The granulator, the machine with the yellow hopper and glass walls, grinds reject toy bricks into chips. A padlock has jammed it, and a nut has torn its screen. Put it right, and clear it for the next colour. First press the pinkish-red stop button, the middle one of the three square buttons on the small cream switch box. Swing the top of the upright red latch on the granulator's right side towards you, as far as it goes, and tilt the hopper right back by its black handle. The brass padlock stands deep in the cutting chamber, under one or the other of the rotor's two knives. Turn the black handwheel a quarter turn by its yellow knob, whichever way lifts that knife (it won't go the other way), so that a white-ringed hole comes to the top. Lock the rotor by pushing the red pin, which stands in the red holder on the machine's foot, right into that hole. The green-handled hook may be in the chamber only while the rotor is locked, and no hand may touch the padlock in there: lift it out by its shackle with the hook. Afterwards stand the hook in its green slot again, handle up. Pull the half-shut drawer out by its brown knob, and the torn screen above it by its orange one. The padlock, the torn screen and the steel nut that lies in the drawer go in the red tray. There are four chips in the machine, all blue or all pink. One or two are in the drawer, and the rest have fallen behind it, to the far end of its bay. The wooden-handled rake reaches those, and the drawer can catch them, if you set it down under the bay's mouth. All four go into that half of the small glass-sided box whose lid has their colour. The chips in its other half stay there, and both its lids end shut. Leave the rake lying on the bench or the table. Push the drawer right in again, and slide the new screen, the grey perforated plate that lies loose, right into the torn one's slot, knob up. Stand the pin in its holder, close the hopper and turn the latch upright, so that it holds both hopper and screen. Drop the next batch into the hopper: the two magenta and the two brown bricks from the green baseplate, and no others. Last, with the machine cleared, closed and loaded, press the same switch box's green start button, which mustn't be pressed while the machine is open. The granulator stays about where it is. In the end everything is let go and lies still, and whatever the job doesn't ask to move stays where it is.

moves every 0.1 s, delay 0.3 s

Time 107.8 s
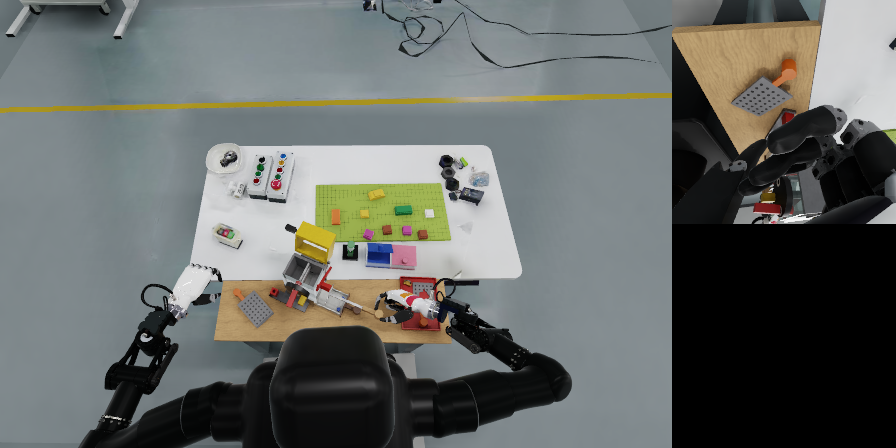C564 R535774303411519459459502591024e615705254 L414760322556583507502490599033e380713221

R496500503500501498490
R491500506501502497490
R486497509501502498490
R485498509501502498490
R484498508
R484497508
R480498510
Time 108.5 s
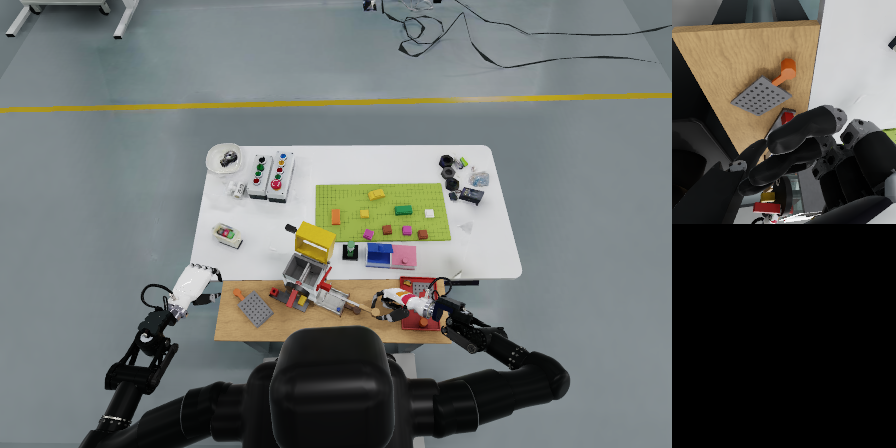C564 R532774305411523462462504592024e614706255 L414760322556583508502490599033e380714221

R476498511
R472498512
R470498513
R470498514
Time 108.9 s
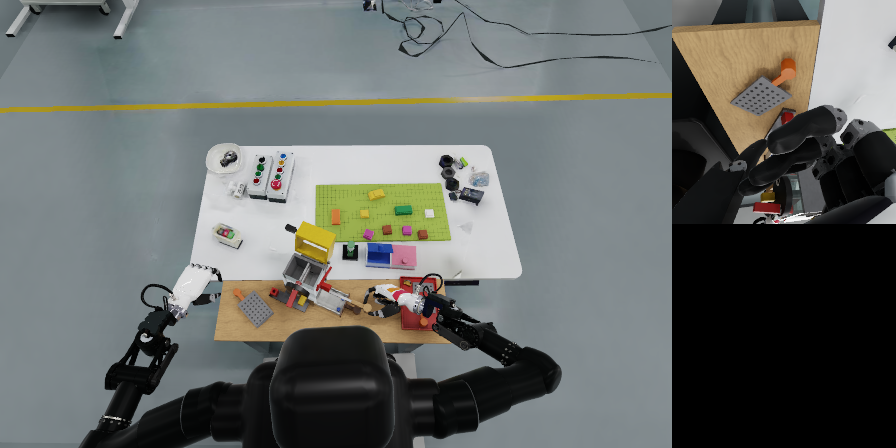C564 R526774309411525463462504593024e612710259 L414760322556583508502490599033e380714221

R470498513
R472499513
R473499512
R482502508
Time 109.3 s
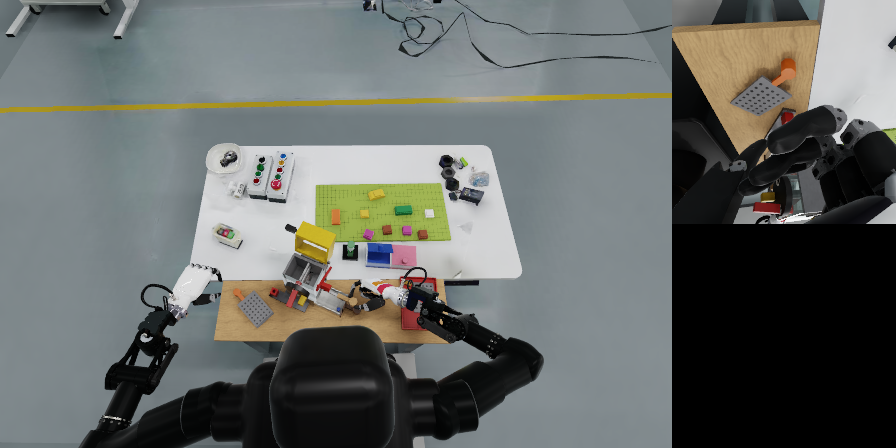C564 R514774314410524463462504593024e608716265 L414760322556583508502490599033e380714221

R490504504
R497509502
R498510501
R505507498
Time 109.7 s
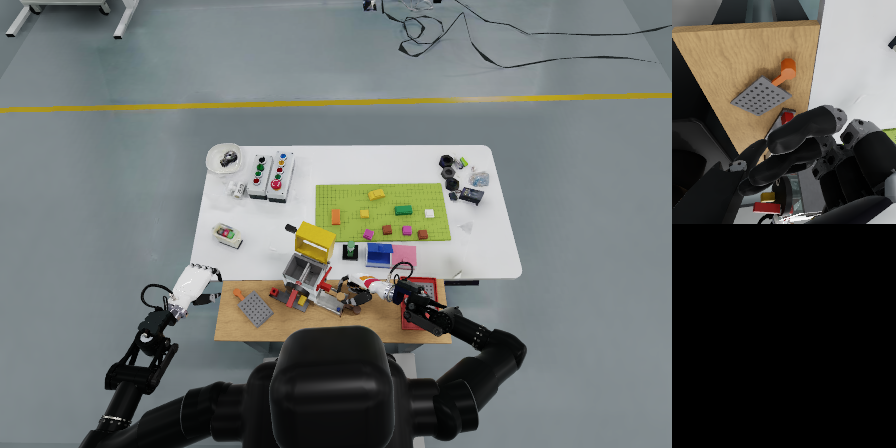C564 R506774318410524462462504592024e602721270 L414760322556583508502490599033e380714221

R512504495
R520502492
R523501490
R525501489
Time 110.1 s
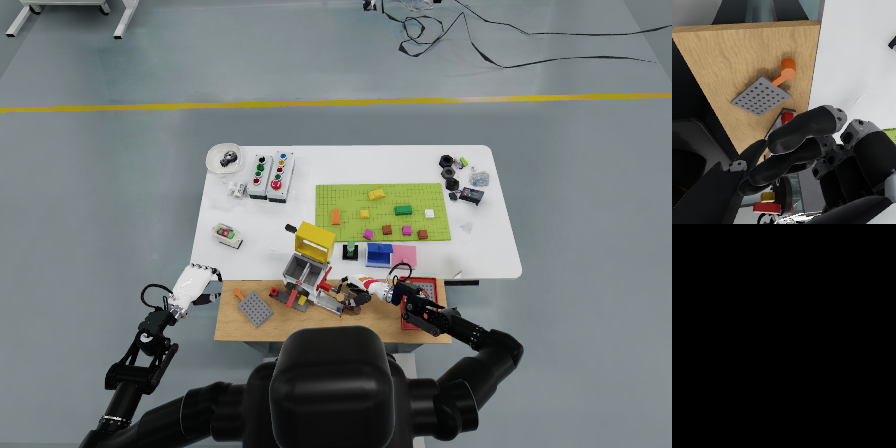C564 R506777317411524462462503592024e602721270 L414760322556583508502490599033e380714221

R525500489
R525500490
R525500490
R525500490
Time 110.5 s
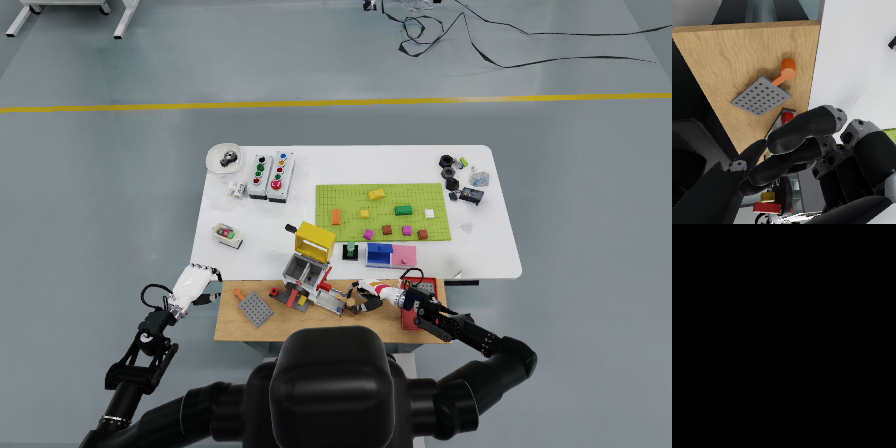C564 R515777313411524462462503592024e607717265 L414760322556583508502490599033e380714221

R525500489
R522501491
R519501492
R512500496
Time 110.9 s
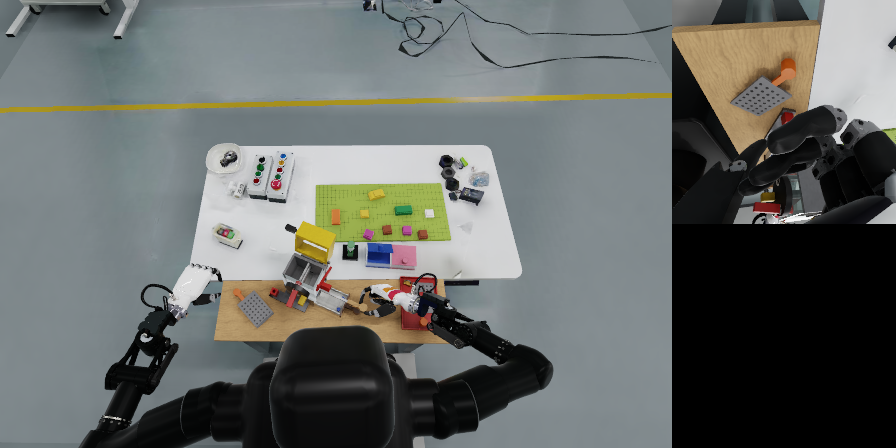C564 R526777308411524462462503592024e612712259 L414760322556583508502490599033e380714221

R506501499
hold
hold
hold
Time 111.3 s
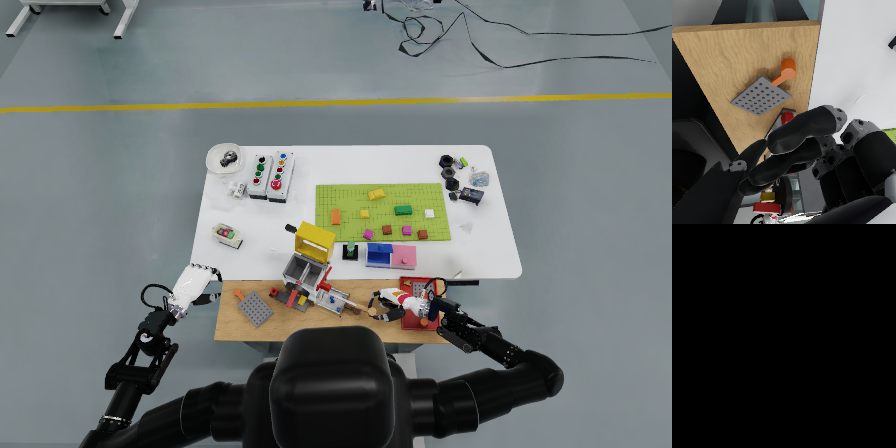C564 R531777306411524462462504592024e614709256 L414760322556583508502490599033e380714221

hold
hold
hold
hold
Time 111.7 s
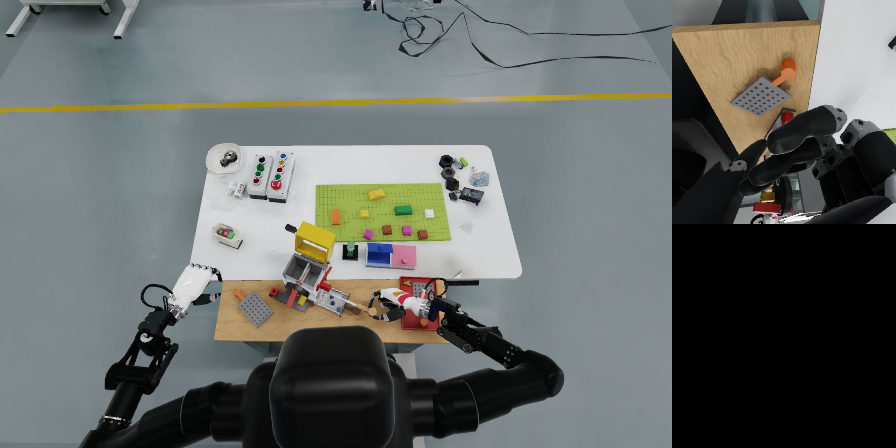C564 R531777306411524462462504592024e614709256 L414760322556583508502490599033e380714221

R505498497
R511497494
R507502488502495498490
R500508483505491496490
R489514476509487496490
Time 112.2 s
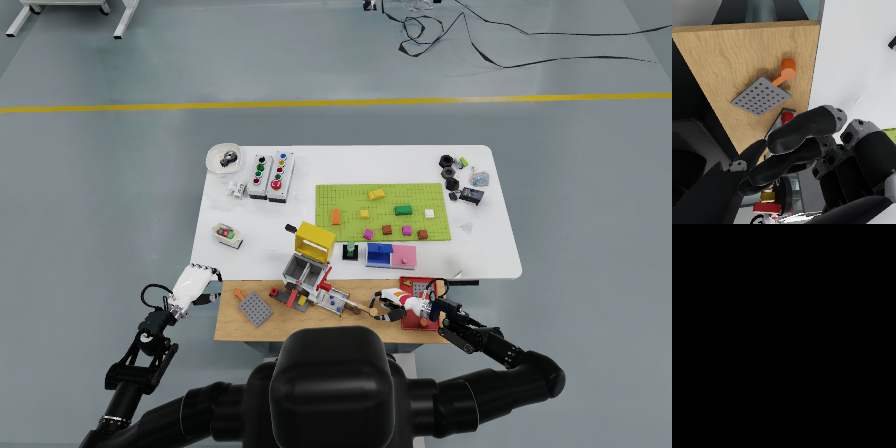C564 R532777305411524462462503592024e614708256 L414760322556583508502490599033e380714221

R482517471512485497490
R475515479511487498490
R472513490511490499490
R479511498507494501490
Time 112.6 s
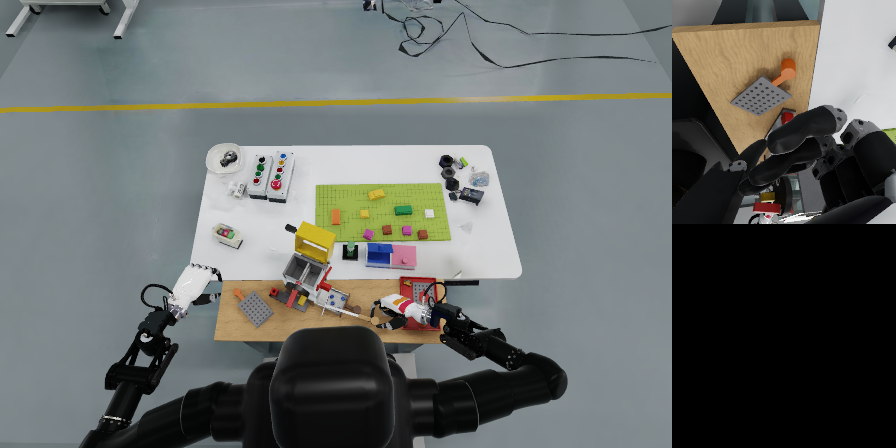C564 R532781298419534453449496586024e614708255 L414760322556583508502490599033e380714221

R489512500503497501490
R496513501
R497512500
R499507500
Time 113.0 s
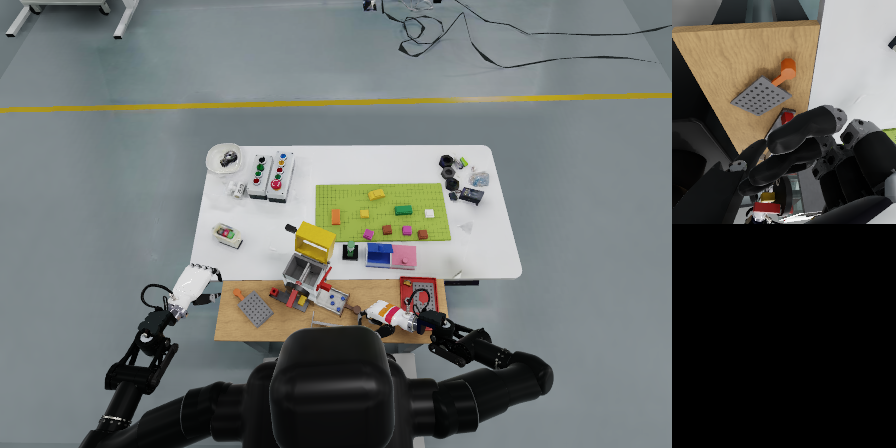C564 R524787294425541448439487578024e611715257 L414760322556583508502490599033e380714221

R499502499
hold
hold
R499500499500500500518
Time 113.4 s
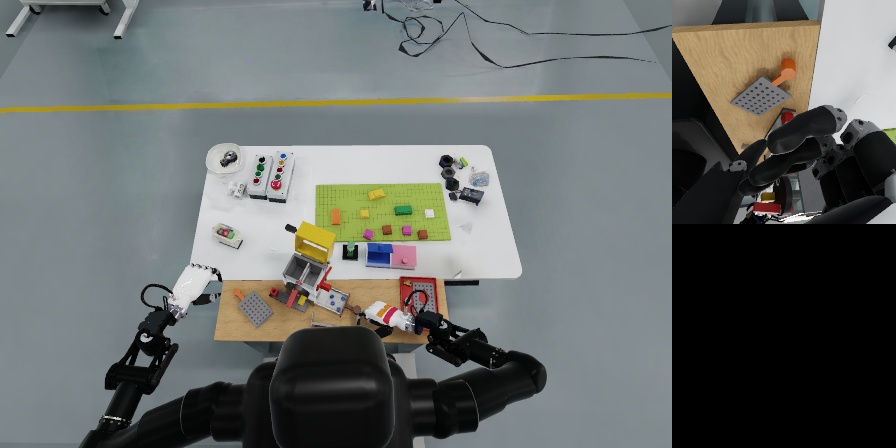C564 R523791294426542448438486577024e610718257 L414760322556583508502490599033e380714221

R499500499500500500518
R499500500500500500512
R500500500500500500505
hold
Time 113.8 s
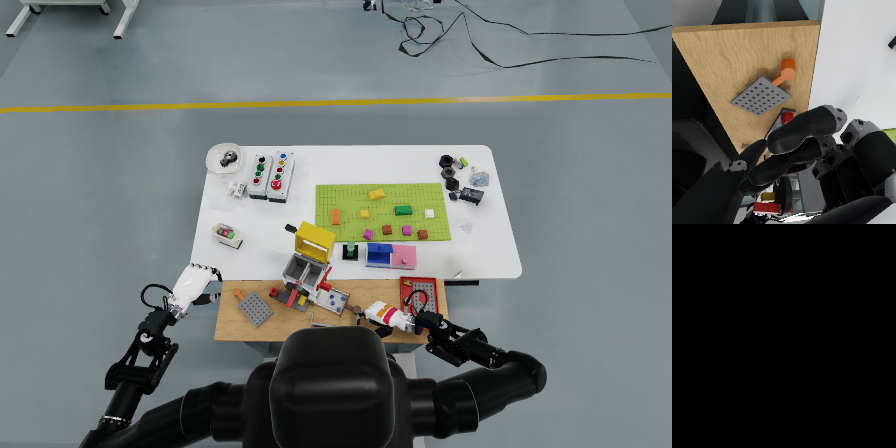C564 R523791294426542448438486577027e610718257 L414760322556583508502490599033e380714221

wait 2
R504494503
R508487506
R510484510
R509484510501498500500
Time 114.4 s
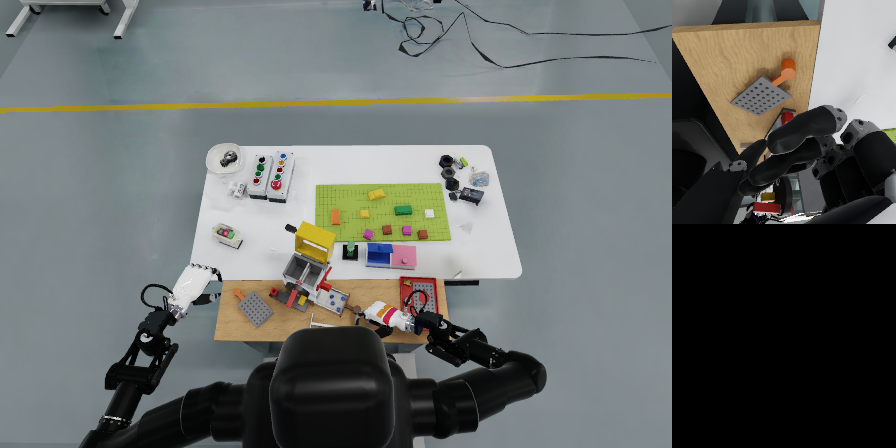C564 R523791294426542448438486577032e610717257 L414760322556583508502490599033e380714221

R503491513506493499500
R497496516509490498500
R492500520513485497500
R490501523516481496500
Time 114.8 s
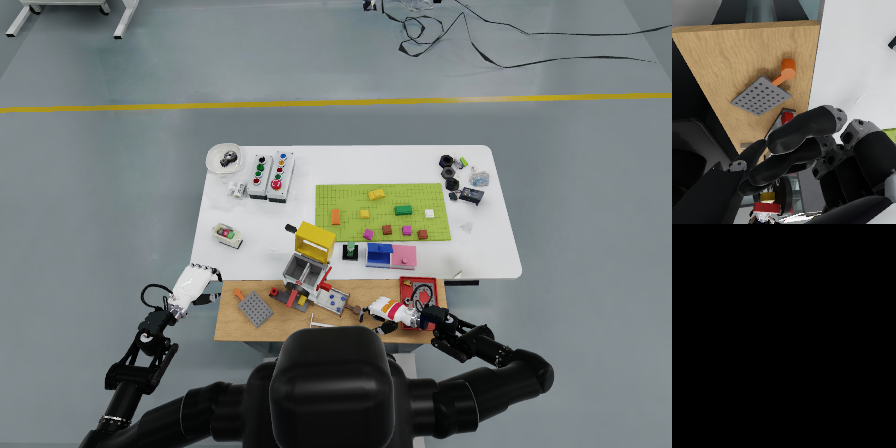C564 R526785297428544446435484574032e611714259 L414760322556583508502490599033e380714221

R489502524516482497500
R489502523514484497500
R492501518510489498500
R493500514507492499500
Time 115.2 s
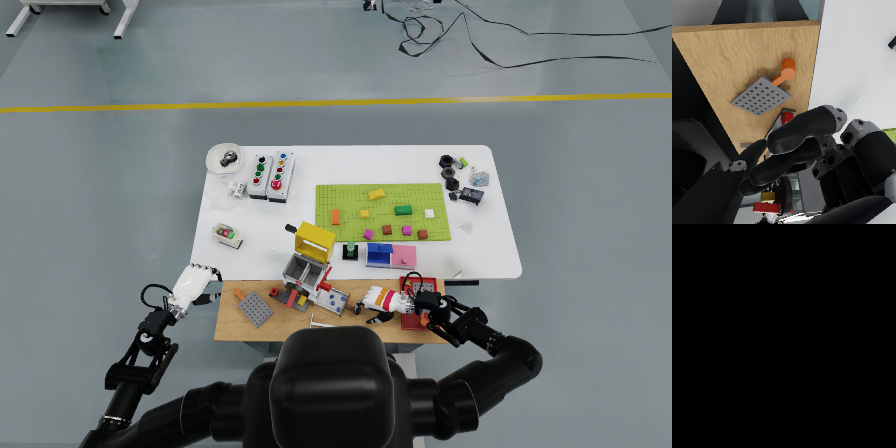C564 R524786304442557441420476555032e607715266 L414760322556583508502490599033e380714221

R497500507504496499500
R498499503
hold
hold
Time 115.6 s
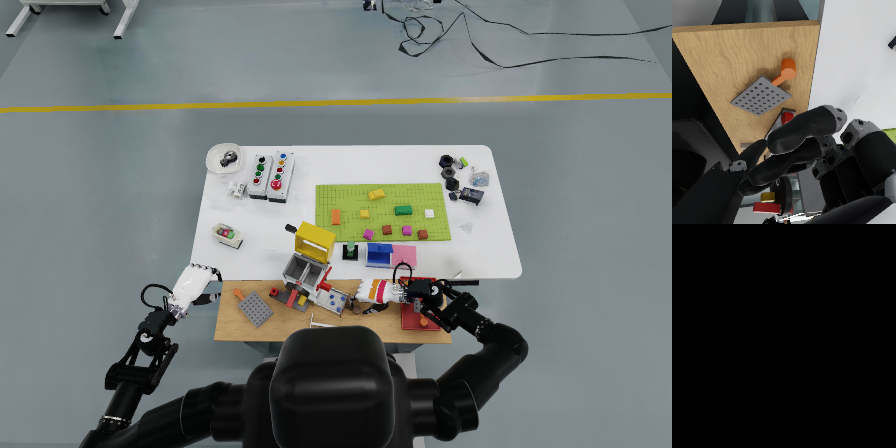C564 R521787310453566441412472539032e603717273 L414760322556583508502490599033e380714221

hold
R500506501
R500512500
R500514499
R500513499
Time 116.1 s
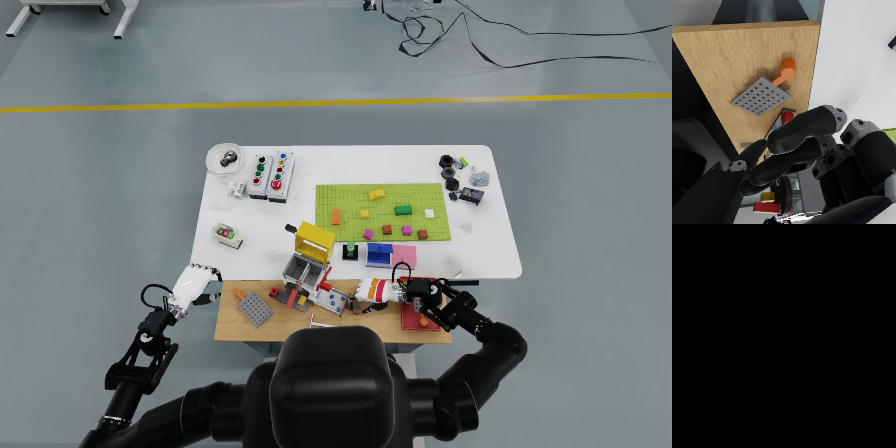C564 R521787311453567442412472539032e602718273 L414760322556583508502490599033e380714221

R500508499
R499504498e498499504
R500501499e499497504
hold
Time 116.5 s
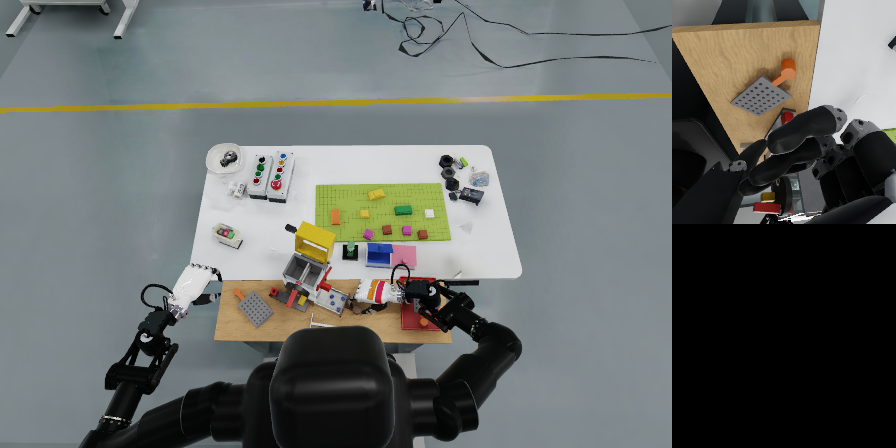C564 R521791311453567442412472539032e601719274 L414760322556583508502490599034e380714221

R501500502
hold
hold
hold
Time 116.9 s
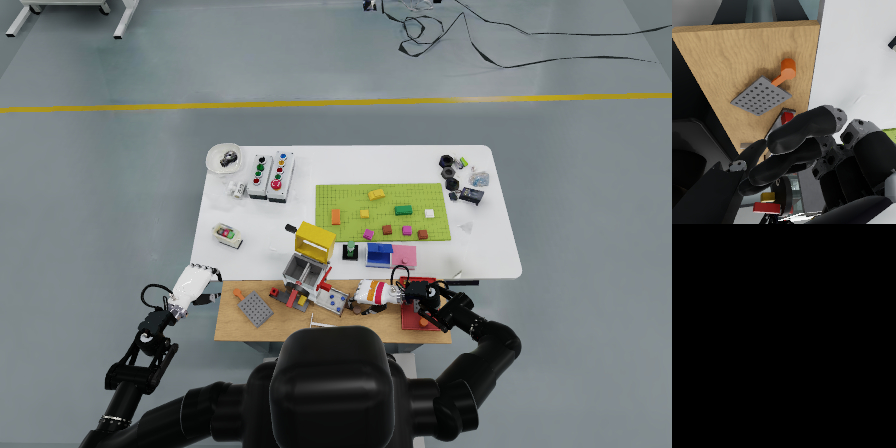C564 R521792310454567442412472538032e600719275 L414760322556583508502490599034e380714221

R499500500499500500473
R499500500500500500473
R500500500500500500486
R500500500500500500486
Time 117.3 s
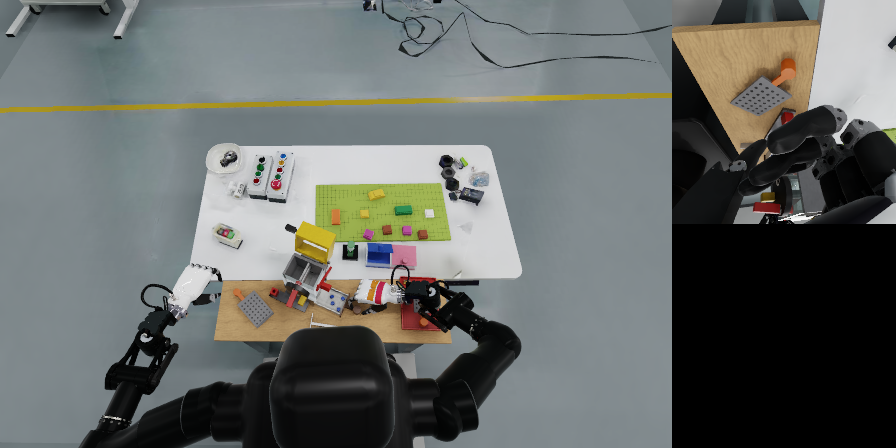C564 R521792310453566442412472539026e600719275 L414760322556583508502490599034e380714221

R500500500500500500486
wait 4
R508494496
R515489493
R522485495500505500490
R525482499500510500490
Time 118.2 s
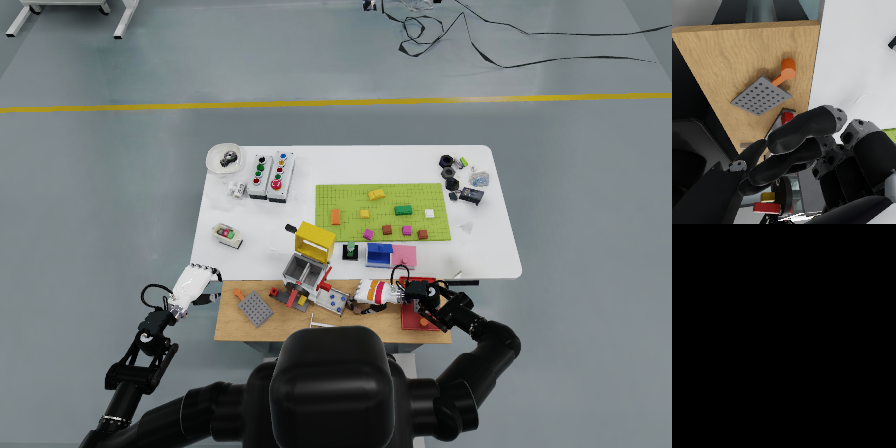C564 R522791310454567442412472539026e602718273 L414760322556583508502490599034e380714221

R530480504500519500490
R533479507500527500490
R531482504500530499490
R527485502500530499490
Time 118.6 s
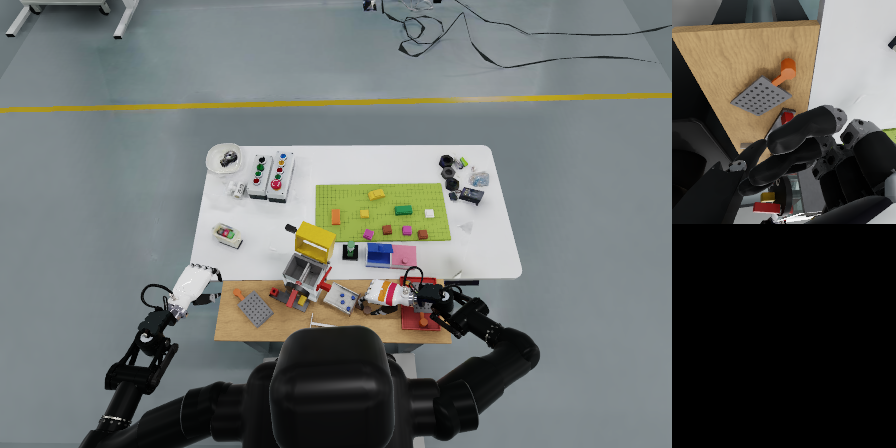C564 R530785309447566447417472548026e608712268 L414760322556583508502490599034e380714221

R520488500500530501490
R516491500500531501490
R509495498499529501490
R504496497499526501490
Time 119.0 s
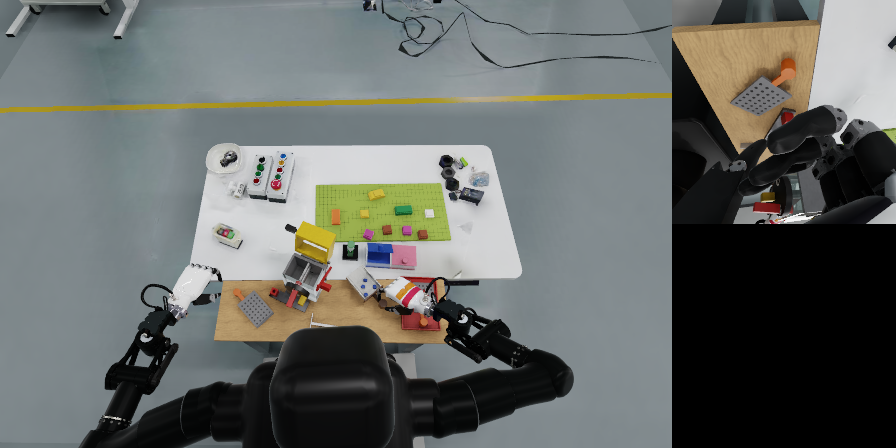C564 R541778313431567475444472578026e615703255 L414760322556583508502490599034e380714221

R499498496499518502490
R497499496499512502490
R498500499500506501490
R497500499
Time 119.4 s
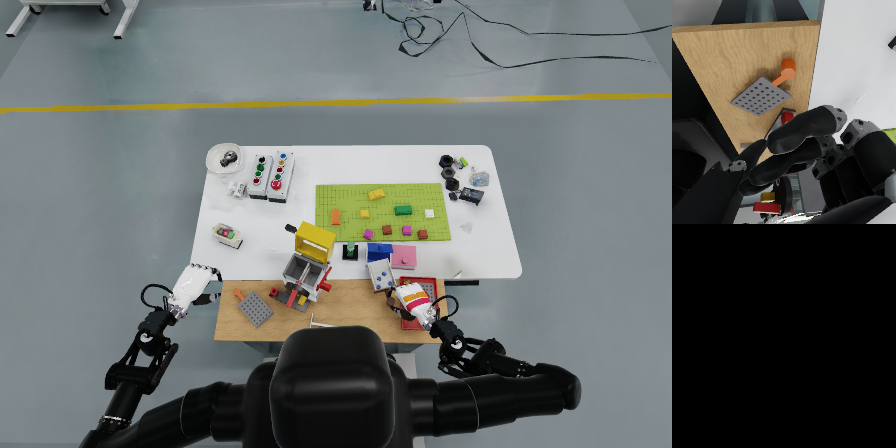C564 R545776313426567504479472594026e617702249 L414760322556583508502490599034e380714221

hold
hold
hold
hold
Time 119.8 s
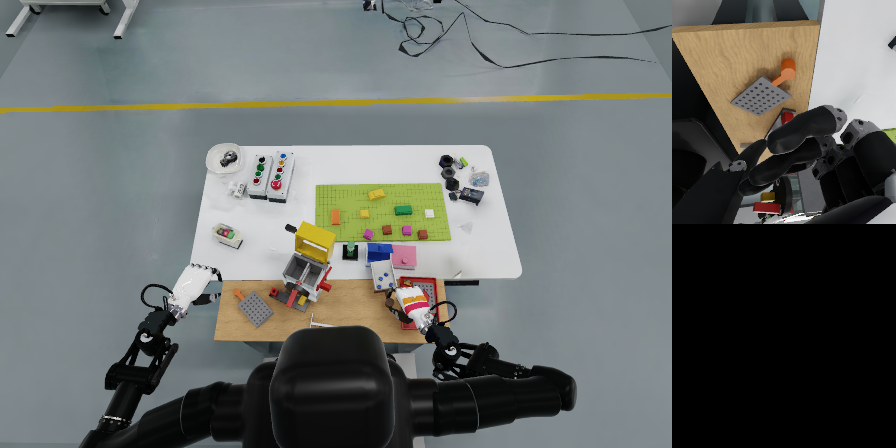C564 R545776313426566509487472595026e616705249 L414760322556583508502490599034e380714221

R500497508495500500490
R499495515490500501490
R498482519487499501490
R499476517484499500490
R498471518484499500490
R498471519484499500490
